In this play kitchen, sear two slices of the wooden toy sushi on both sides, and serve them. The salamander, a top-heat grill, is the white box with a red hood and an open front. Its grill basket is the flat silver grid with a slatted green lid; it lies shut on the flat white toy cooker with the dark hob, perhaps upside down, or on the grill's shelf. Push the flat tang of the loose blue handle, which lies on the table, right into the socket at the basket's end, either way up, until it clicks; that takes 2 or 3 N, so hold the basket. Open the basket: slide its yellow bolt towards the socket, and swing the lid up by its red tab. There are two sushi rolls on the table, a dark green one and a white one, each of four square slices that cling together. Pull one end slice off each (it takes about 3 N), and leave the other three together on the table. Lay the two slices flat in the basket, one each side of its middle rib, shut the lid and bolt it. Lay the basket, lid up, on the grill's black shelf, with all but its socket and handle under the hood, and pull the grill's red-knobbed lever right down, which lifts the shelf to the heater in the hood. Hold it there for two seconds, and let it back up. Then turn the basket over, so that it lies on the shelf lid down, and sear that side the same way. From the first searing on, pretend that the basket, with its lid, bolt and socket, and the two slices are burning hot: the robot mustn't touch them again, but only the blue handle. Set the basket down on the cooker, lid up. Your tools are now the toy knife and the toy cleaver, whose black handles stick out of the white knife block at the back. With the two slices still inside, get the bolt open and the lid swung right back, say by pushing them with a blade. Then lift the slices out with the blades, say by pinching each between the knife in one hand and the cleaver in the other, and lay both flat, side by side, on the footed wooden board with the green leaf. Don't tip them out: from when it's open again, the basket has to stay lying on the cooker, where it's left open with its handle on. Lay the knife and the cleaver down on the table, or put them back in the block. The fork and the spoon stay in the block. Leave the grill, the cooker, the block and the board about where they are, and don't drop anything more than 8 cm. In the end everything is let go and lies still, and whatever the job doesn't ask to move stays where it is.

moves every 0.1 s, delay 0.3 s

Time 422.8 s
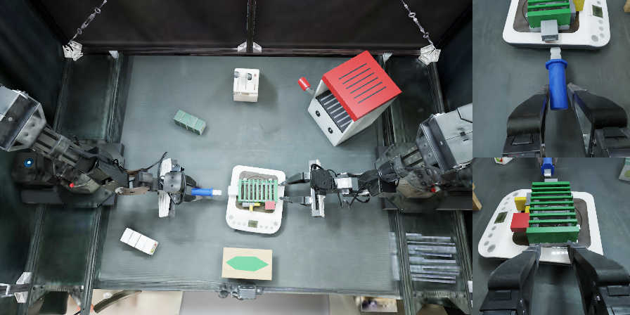C572 R526732299407537501501501600030 L473732299580560500498502400020

L502499501
L502499501
hold
hold
hold
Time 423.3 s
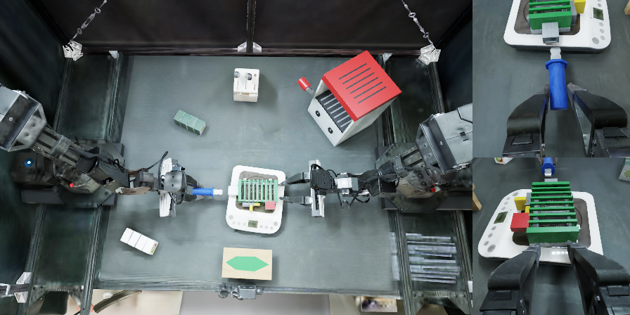C572 R526732299407537501501501600030 L474732299581559500499502400020

hold
R499501500 L502501501
R498500501 L505502502500499501490
R497500501 L507502503
R497500502 L507502502499499502490
R498500501 L504502502
